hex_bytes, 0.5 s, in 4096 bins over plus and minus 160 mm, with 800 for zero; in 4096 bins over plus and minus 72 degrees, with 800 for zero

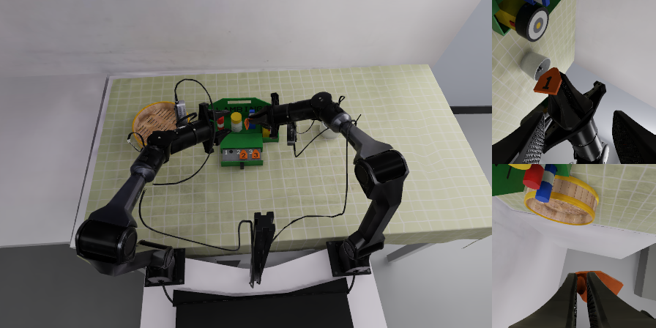R 26 758 580, -87 47 16, -5 24 -97, 6. L -58 702 529, 71 34 62, -4 -85 52, 49. Camera 991, 0 88 48, 100 0 0

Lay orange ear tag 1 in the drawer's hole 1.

72A8047E982C7988F5FFF7FC7FE8048008008007E8
